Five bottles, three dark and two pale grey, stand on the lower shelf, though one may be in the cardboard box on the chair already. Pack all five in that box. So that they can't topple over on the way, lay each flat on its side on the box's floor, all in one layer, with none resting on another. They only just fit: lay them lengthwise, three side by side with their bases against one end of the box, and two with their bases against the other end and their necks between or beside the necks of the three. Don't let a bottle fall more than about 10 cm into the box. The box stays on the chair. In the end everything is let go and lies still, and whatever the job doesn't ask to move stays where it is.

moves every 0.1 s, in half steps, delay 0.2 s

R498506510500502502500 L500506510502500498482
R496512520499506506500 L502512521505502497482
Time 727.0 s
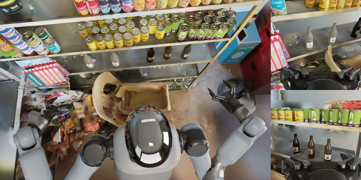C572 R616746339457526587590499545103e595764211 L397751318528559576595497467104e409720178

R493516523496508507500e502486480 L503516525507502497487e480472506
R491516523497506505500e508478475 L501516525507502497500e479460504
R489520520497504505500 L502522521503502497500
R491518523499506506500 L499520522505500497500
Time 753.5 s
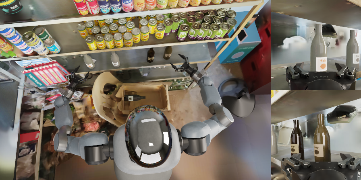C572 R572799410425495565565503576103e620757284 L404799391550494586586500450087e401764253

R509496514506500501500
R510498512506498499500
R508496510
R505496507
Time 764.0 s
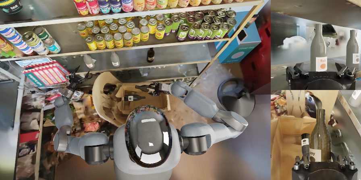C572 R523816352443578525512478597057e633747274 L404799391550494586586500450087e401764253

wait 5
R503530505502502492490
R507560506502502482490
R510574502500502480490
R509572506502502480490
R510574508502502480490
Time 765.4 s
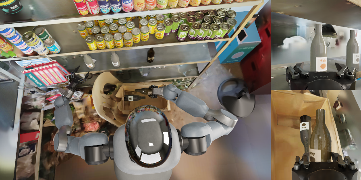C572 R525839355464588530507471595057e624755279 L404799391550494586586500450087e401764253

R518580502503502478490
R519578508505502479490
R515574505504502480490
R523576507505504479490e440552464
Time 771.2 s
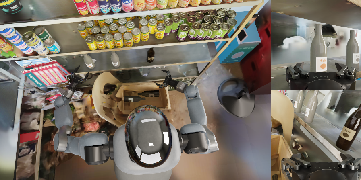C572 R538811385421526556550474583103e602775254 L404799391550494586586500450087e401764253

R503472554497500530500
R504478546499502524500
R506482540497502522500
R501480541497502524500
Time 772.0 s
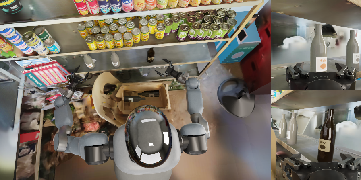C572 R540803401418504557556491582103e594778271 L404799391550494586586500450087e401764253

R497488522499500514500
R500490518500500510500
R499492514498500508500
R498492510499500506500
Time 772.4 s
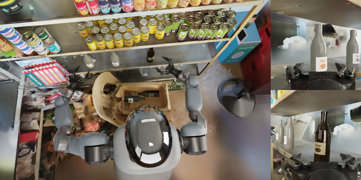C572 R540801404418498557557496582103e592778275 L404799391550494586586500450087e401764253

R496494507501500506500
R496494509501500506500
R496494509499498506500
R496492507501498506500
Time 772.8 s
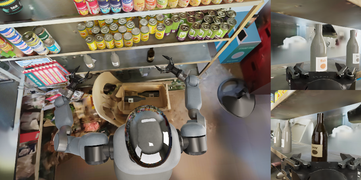C572 R541800407418495558558499582103e591777278 L404799391550494586586500450087e401764253

R497494505
R496498501
R496498499
R494498499
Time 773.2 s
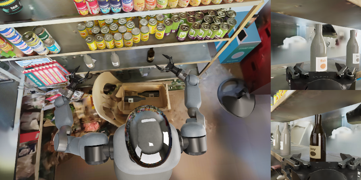C572 R541799408418493557558500582103e590777279 L404799391550494586586500450087e401764253

R494498499
R494496499
R494496499
R496498499
R494498499
R494496499
R494496499
R495496497
R495498497
R496498499
R496498499
R497498497
R495498497
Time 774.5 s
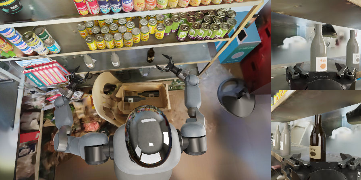C572 R541799408418493557557500582103e589777280 L404799391550494586586500450087e401764253

R494498499
R496498499
R495498497
R495498497
R494498499
R496498499
R497498497
R495498497
R494498499
R496498499
R497500497
R473498512
R453494527
R454492525
R465494519
R470500516
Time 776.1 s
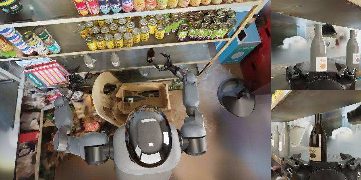C572 R535798412418492557557499582103e587777283 L404799391550494586586500450087e401764253

R471498512
R475498511
R479498510e506494510
R478496507e508494508
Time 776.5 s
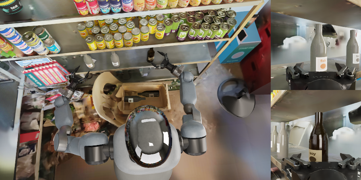C572 R531798415418493557558500582103e585776286 L404799391550494586586500450087e401764253

R483500504
R487498505
R489498502
R487498501500500500472
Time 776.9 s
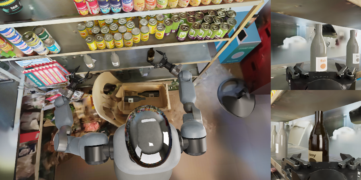C572 R528798417418493557558500582103e586776287 L404799391550494586586500450087e401764253

R487498503500500500472
R483498502500498500479
R487498501500498500494e508494508
R492498500500498502460e511494505
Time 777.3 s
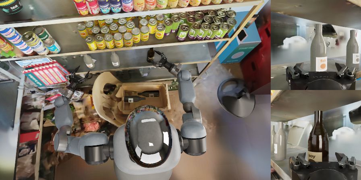C572 R527798417419493558558500582075e586775288 L404799391550494586586500450087e401764253

R494502499500498500460
R494500499500498500460
R496500499500500500460
R496500499500500500460
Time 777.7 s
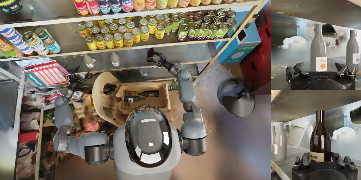C572 R526798418418493557558500582057e586775289 L404799391550494586586500450087e401764253

R497498497500498500460
R495498497
R495500497
R495500497
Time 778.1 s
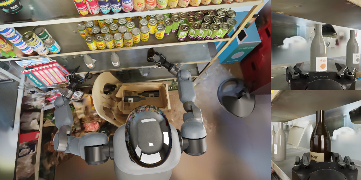C572 R527798418418493557558500582057e586775289 L404799391550494586586500450087e401764253

R495500497
R495500497
R495500497
R495500497
R497500497
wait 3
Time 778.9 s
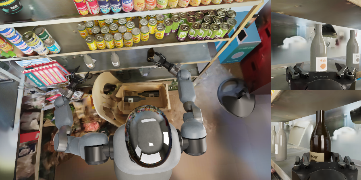C572 R526798417418493557557500582057e588775287 L404799391550494586586500450087e401764253

R498468481498498491490
R498434463498496483490
R496432442501492478490
R492444433503490476490
R493468437500490480490
R493484437500490480490
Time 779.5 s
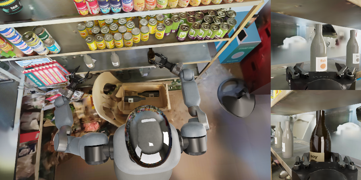C572 R526791407416509553553495585057e597775278 L404799391550494586586500450087e401764253

R494492435499490475490
R496496436499492477490
R495498438500492480490e529490461
R494508435501492478490e527490463
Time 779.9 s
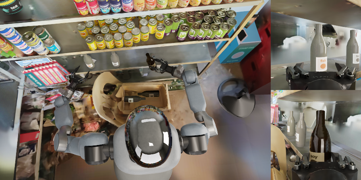C572 R526793394415525547546490588057e606772269 L404799391550494586586500450087e401764253

R495510438500492480490
R497510438500492480490
R496516436499490477490
R494516435499490477490
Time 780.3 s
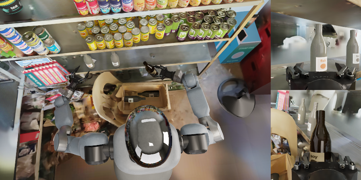C572 R526799379419542541538484591057e613768262 L404799391550494586586500450087e401764253

R493516437499490477490
R493518437499490477490
R493518437499492477490
R494520435501492478490e517486477
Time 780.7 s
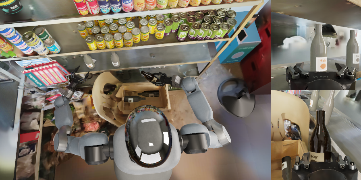C572 R527805367425556535529482594057e618765258 L404799391550494586586500450087e401764253

R492520435500490480490e515486479
R490518441498490481490
R492506463499494487490
R492502470500496490490
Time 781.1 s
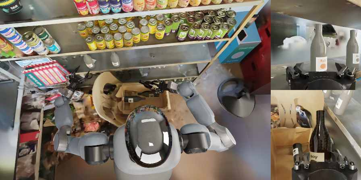C572 R526812353434569529520480596057e622761254 L404799391550494586586500450087e401764253

R496506471502496490490
R494506470502494492490
R495504478500496492490
R497500485501498494490
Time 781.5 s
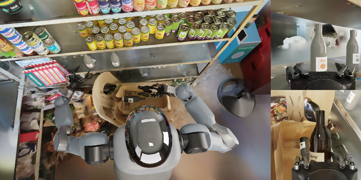C572 R526815347438574526516479597057e624759253 L404799391550494586586500450087e401764253

R494496489503498497490
R496496491503498497490
R496496491501498496490
R497496493e493508496
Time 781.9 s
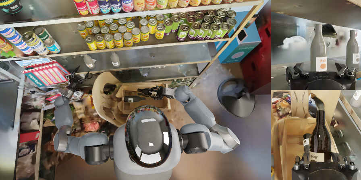C572 R526816344441577525514479597057e625759253 L404799391550494586586500450087e401764253

R495496495502498498490e491510494
R495494497502498498490
R495494497
R494492501
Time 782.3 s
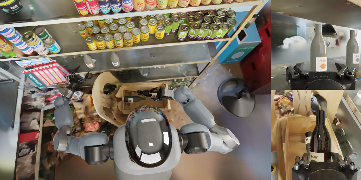C572 R527817343443578524512479597057e624759252 L404799391550494586586500450087e401764253

R497492503
R497492503
R497492505
R497490505
R497490505
R497492505
R497492505
R500520498492496492490
R506550491479492483490
R504540499484494488490
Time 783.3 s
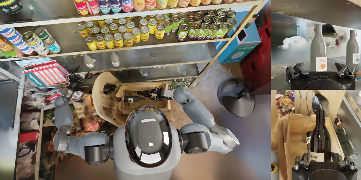C572 R527821340446582518509484598057e624759256 L404799391550494586586500450087e401764253

R503540503486494489490
R506556493479490483490
R503542497484492488490e472520543
R506540501484494488490e468520542
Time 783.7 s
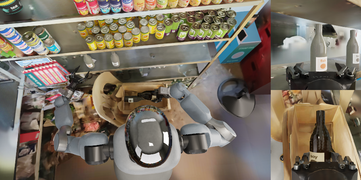C572 R529832338455589503502498600057e621762266 L404799391550494586586500450087e401764253

R505554495477492483490
R502542498484494488490
R504544499484494488490
R510558492477492483490
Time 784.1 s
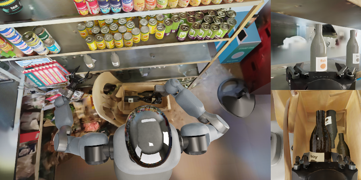C572 R530842336464593489497511599057e615764276 L404799391550494586586500450087e401764253

R503544497483494486490
R507544497485494486490e477494556
R510556492481494484490e470492563
R508552492483494484490
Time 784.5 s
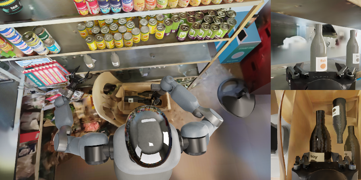C572 R532851334474593476494523597057e609765284 L404799391550494586586500450087e401764253

R512550490485496484490
R516556491487498483490
R515552489487498485490
R511542488490500488490e476494536
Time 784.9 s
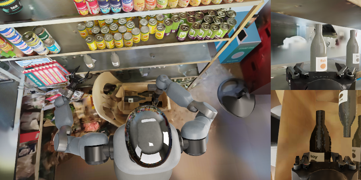C572 R535864330488592463495536593057e603765294 L404799391550494586586500450087e401764253

R510534494494500490490e483490533
R511528496496498491490
R506524501
R500518502
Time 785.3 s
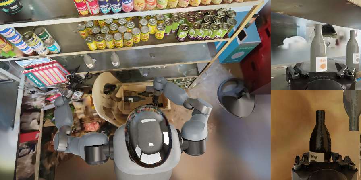C572 R538871328494591459497541591057e598765298 L404799391550494586586500450087e401764253

R499516504
R498512500e499492512
R498510500e503490513
R502506502
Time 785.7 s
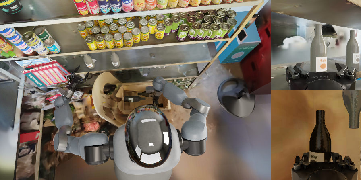C572 R538875327494591459497541591057e597765299 L404799391550494586586500450087e401764253

R499506506
R497508503
R497508503
R496504501500502500514
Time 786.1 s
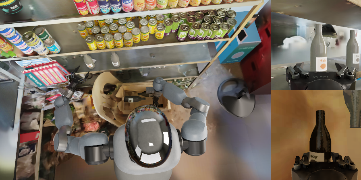C572 R539876328495591459497541591057e596765300 L404799391550494586586500450087e401764253

R496500501500502500511e502494509
R496500501500500502509e504492509
hold
hold
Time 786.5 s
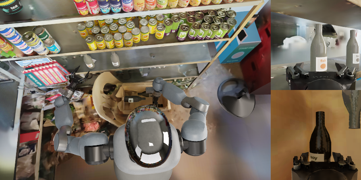C572 R538877328494591459497541591066e596764301 L404799391550494586586500450087e401764253

hold
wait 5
R497466516503500505500
R493432531504498509500
R475428540509496523500
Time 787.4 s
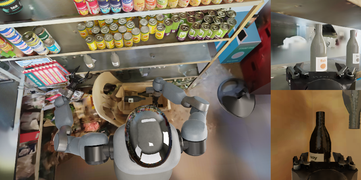C572 R538873329493591459496541591066e599763301 L404799391550494586586500450087e401764253

R455440537513496534500
R456448525513500536500
R456444525513504536500e542486478
R453438527513508534500e542486474
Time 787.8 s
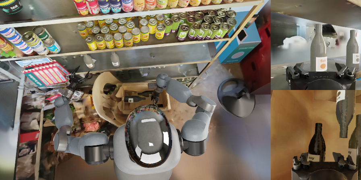C572 R532862336476591466488532594066e606760299 L404799391550494586586500450087e401764253

R457436529514510532500
R451434526515512534500
R455434527515516532500
R456434525514516530500
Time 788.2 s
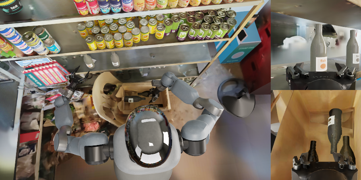C572 R521848343449584479489518598066e614758292 L404799391550494586586500450087e401764253

R453432527516516530500
R453432529516516530513
R455434527514518530513
R454438533514518530521
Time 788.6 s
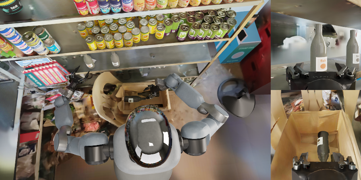C572 R512834350431572496499506600073e617760283 L404799391550494586586500450087e401764253

R456442533514518530515
R454446541512518531519e476532462
R451450545510518531512e464538468
R456458552510520529510
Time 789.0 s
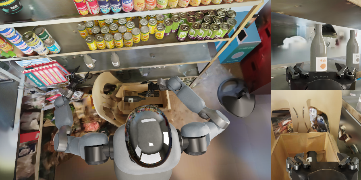C572 R504823357419557510510498599093e616763277 L404799391550494586586500450087e401764253

R460464551509518526505
R474478535506512520500
R473478537506512520500
R467472546507516524500
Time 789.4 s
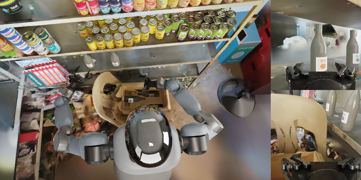C572 R495815366411540523522494597103e609769274 L404799391550494586586500450087e401764253

R470478534504512519500
R474480535504512517500
R468472550507516522500
R471478537506512520500e450524495
